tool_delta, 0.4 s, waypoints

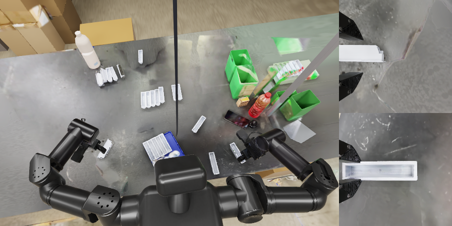R 427 1224 310, 1 100 0, 91 0 42, 28. L -463 1192 363, 0 100 0, -92 0 39, 59. Camera 1268, -2 89 46, 100 2 0

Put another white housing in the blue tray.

R501499491500500500472 L500500500500500500501
